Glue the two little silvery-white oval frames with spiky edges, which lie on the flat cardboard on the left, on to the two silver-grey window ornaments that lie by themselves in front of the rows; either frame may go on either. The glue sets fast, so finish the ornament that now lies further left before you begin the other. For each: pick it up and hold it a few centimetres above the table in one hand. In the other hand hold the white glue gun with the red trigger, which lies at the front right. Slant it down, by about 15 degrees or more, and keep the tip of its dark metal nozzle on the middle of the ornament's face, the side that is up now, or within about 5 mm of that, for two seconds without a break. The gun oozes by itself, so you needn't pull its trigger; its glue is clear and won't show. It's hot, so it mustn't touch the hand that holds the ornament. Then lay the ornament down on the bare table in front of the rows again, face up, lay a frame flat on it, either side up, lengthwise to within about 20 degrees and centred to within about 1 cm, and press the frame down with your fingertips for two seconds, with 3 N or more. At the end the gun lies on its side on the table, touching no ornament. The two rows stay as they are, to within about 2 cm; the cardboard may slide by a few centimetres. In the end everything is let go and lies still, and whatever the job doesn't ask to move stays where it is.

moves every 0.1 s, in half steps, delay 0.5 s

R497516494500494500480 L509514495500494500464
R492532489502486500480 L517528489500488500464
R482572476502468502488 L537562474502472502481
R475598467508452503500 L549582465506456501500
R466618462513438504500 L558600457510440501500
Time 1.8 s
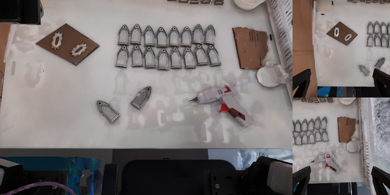C569 R587592324501588548600500497090 L447592325498588548600501501090

R461624467517426504500 L557606463514426500500
R458626474521426503500 L558610467516418500500
R456628476521428503500 L558614469518414501500
R456626476520434501500 L558618467518420501500
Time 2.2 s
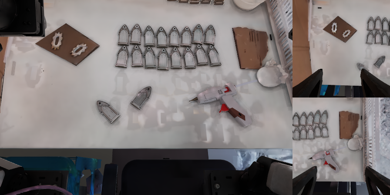C569 R586601320497590544600501504070 L453600322496590544600502504055

R458622478520438501500 L560618465518428499500
R468604487520450501500 L559618463516434498500
R477588497520462501500 L561616463516440498500
R487564510518474501500 L546606471514450500500
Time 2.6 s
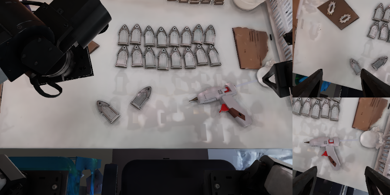C569 R582626310482590540595505532070 L466620312483590541596505528055

R490550516516484502500 L531594477512460500500
R492524517514490502500 L513572490510472499500
R494506515510492503500 L497558496506480499500
R491496509508494503500 L488534498505488503500
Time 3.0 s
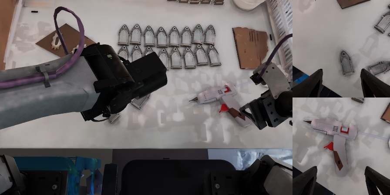C569 R577648304471589535584506555070 L480642305470588536584506554055

R488498504505494505500 L486516498501494506500
R488498500503496506500 L483506496499496508500
R488498498501496508500 L481502495499498510500
R487500496501496506500 L479502495497498510500
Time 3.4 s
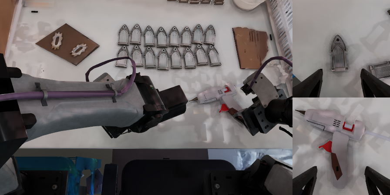C569 R576657304469588537580502560070 L487657301466587535574502568055

R489500496499496506500 L477502493498500512500
R493502493 L477502493498500512500
R495502495 L479502495497500510500
R497502494 L483500496499500508500
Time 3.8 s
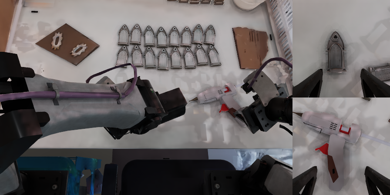C569 R577656306470587539579500561070 L488660302468588535571498570055

R499502496 L490498499
L494496501
L498498502
hold
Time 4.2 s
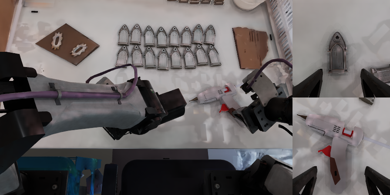C569 R575656306467585540578501563070 L487661301466587534571500570055

hold
hold
R504514499 L500512502
R504530499502502498500 L500524502500496500500
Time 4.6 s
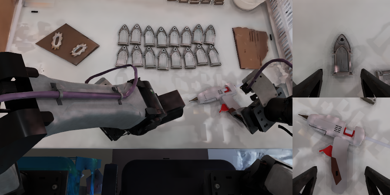C569 R575656306466586539578502563070 L485661301463587534571503570055

R504548499 L500536502
R505554505 L505540503
R508540515507502495500 L509534505501498494500
R511526521509502495500 L511526506503498492500
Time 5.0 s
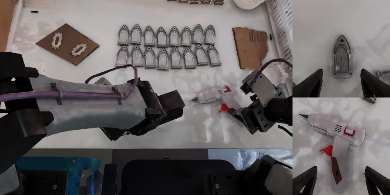C569 R575656305466586539578502563070 L485660301463586534571503570055

R513508522511502494500 L513516508503500492500
R511502519509500495500 L511510506503500493500
R508500513507500495500 L511506506501500494500
R505500507 L509504507
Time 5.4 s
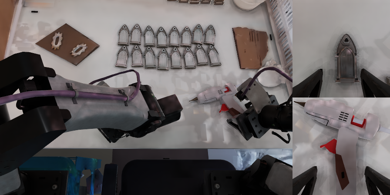C569 R574664302464587535578507562070 L483665300460585533570506571055

R503502506 L507504505
R503502504 L507504505
R503500504 L505504503
R503500504 L503502504
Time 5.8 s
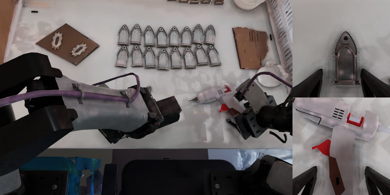C569 R575666304466586538578504562070 L484667300461586534570504571055

hold
hold
hold
hold
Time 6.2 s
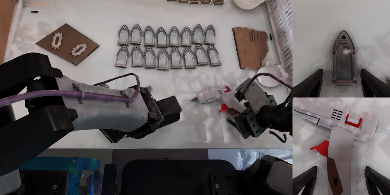C569 R575667305466586539578503562070 L484668301462586534570503571055

hold
R502500498498502500460 L502500498500500500460
R502500498498502500460 L502500498500500500460
R502500498498502500460 L502500498500498500465
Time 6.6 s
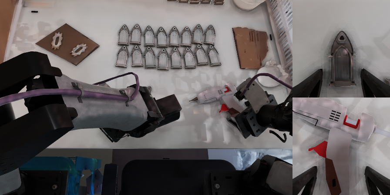C569 R576666305467586540578502562070 L485668301463586534570502571055

R500500498498500500460 L502500498500498500472
R500500498498500500460 L502500498500500500472
R500500498498500500460 L502500498500500500472
R500480500 L500486498
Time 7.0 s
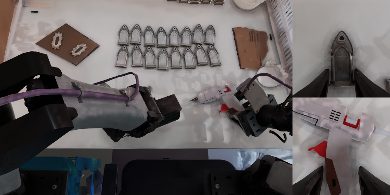C569 R576666305467586540578501562046 L485668301463586534570502571032

R500462500 L500470500
R479428497501504496490 L496460503500524500490
R459402498505508491490 L495450507500550498490
R411400485506516483490 L493450509501584496490
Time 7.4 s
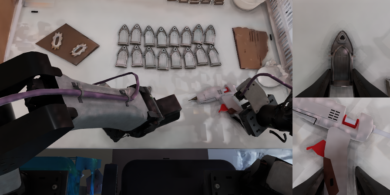C569 R576666305467586540578501562041 L485668301463586534570502571029

R378416465501528480490 L496458515503606495490
R364434451496542474490 L503468522505622495490
R383436458500564470490 L512472529507628495490
R392426477509578464490 L519472532509632493490
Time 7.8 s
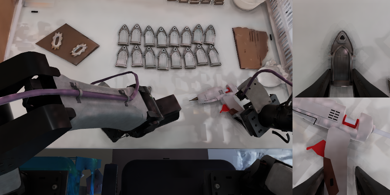C569 R574661304470587539578499562041 L483666301463586534573505568029

R375410490525580462490 L526470528509636491490
R368412495534574469490 L530468526508640489490
R376422498537568474490 L533468521508644489490
R416456506532554487490 L537468515510630488490
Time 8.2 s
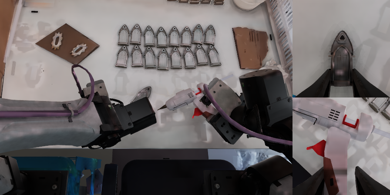C569 R550649296476589538570489571041 L477662299482588544596506527029

R451482513525540494490 L538470509512616488490
R474500516520526497490 L539474502512584488490
R470506515516514498490 L537476503514554486490
R472498514514506500490 L533476505514532486490
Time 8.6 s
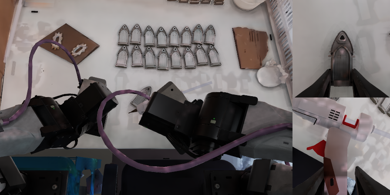C569 R527640289505592539578472556041 L473661301510590543595503470029

R480490515512504502490 L526476512514518488490
R486484516513502504490 L522476515512512488490
R488484516513502504490 L521476517512508488490
R488484516513500504490 L518478516510504488490
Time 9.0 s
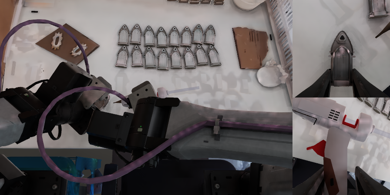C569 R517640289518588543585464539041 L473660302529590532572501431029

R488484516512500502490 L514484514509502491490
R488486514510500503490 L507490509505500495490
R491490509508500503490 L503498504
R499498504
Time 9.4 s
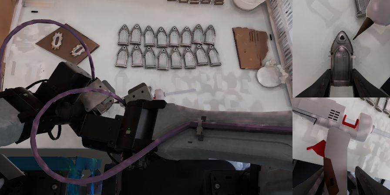C569 R516642289519588543586463537041 L475659301533590530565501424029

hold
hold
hold
hold
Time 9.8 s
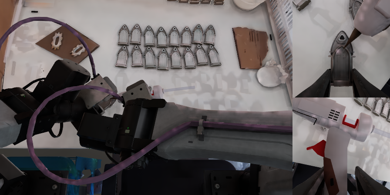C569 R514640290518587547586463535041 L477657303538587533563502423029

hold
R502504498
R504502497
R504502497
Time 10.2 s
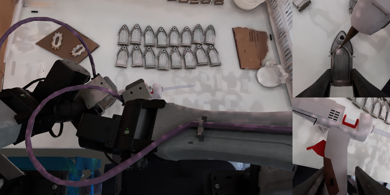C569 R514639291517586549586463534041 L477657303538586533564502423029

R504502499
R504502499
R504502499
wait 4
R495506497
R491512493
R488518490
R484520488
R486516490
R489514492
R491510493
R493506495
R495504497
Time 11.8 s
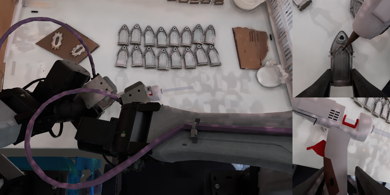C569 R513641290518585549586462535041 L477657303538586533564502423029

R495504497
R497504496
R497504496
R497502496
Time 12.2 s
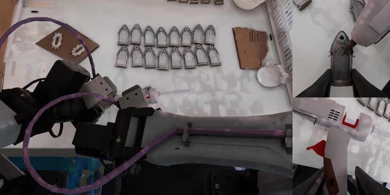C569 R512643289518585549586462534041 L477657303538586533564502423029

R497502496
hold
hold
hold
hold
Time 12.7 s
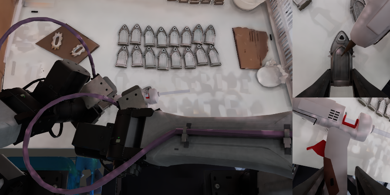C569 R512643289518585549586462534041 L476657303537587533564502423029

hold
hold
hold
hold
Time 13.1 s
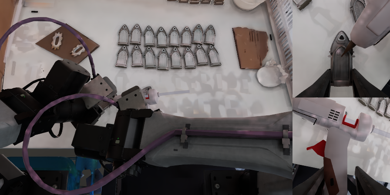C569 R512643289518585549586463534041 L476657303537587533564502423029

hold
hold
hold
hold
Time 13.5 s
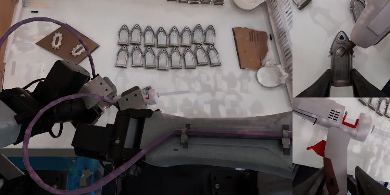C569 R512643289518586549586463534041 L476657303537587533564502423029

hold
hold
hold
hold
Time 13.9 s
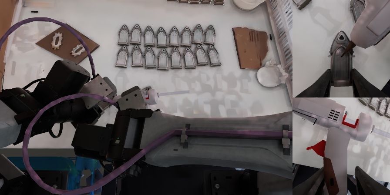C569 R512643289518586549586463534041 L476657303537587533564502423029

hold
hold
hold
hold
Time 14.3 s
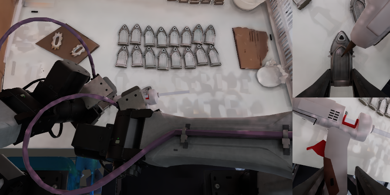C569 R512643289518586549586463534041 L476657303537587533564502423029

hold
R514490500
R530480500
R572468508 L504502497500480500490
